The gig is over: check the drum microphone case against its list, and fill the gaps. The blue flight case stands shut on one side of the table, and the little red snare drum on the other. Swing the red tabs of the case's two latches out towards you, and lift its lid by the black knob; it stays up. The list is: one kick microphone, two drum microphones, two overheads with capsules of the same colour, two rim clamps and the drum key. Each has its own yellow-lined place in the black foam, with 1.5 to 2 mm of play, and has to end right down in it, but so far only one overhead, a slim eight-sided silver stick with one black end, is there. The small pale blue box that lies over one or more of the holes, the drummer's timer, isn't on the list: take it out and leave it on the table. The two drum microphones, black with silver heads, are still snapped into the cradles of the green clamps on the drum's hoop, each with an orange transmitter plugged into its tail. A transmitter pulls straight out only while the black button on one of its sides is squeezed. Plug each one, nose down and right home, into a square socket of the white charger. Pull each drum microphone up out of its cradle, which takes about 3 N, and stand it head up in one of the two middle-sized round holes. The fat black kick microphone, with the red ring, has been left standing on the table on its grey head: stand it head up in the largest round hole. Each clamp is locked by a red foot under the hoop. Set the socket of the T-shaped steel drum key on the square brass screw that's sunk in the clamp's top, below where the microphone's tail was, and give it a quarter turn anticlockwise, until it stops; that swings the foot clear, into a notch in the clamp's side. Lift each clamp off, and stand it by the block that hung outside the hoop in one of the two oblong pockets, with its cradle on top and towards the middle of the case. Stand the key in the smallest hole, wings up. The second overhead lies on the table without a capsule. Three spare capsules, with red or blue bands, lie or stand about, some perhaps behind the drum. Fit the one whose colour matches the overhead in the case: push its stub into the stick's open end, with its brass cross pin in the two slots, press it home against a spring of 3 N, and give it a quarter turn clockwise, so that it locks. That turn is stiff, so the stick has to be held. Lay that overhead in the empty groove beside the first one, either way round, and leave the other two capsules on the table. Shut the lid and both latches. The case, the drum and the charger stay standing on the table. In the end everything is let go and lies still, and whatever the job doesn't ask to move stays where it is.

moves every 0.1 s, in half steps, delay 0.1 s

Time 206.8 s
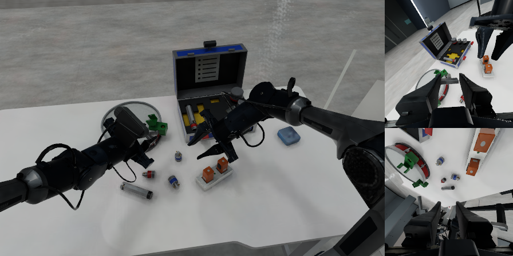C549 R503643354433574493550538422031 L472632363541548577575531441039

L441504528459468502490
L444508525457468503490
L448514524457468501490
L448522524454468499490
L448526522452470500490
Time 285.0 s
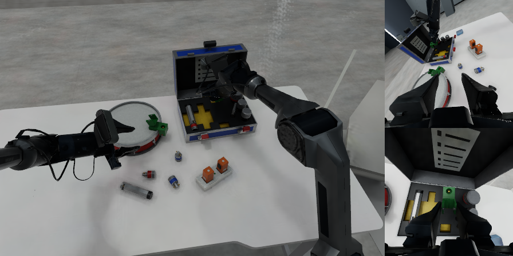C549 R525655422495582558597489524028 L464645366573546551537537415050

R500520515505504503490
R499518513505502503490
R499520511
R500524506
R499528504
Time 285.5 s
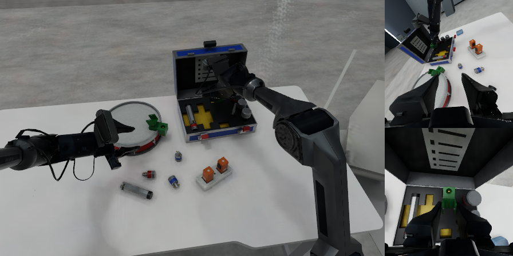C549 R525658424495581559597491521028 L464645366573546551537537415050

R497524503
R497518503
R497512503
R497508503
R497508503
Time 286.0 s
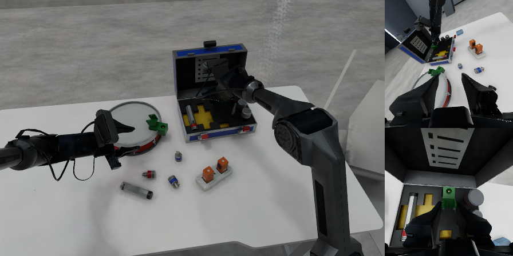C549 R526660424495581559597491520028 L464645366573546551537537415050

R497508503
R497508503
R498506500
hold
hold
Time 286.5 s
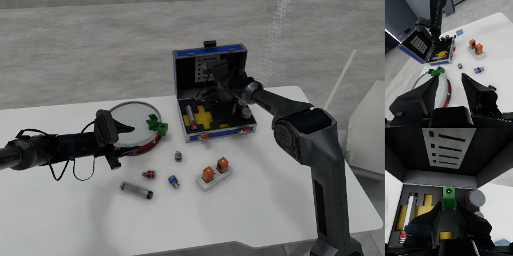C549 R525661424495580559597490521028 L464645366573546551537537415050

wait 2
R500502502
R500506502
R501510504
R501516504
R500514502
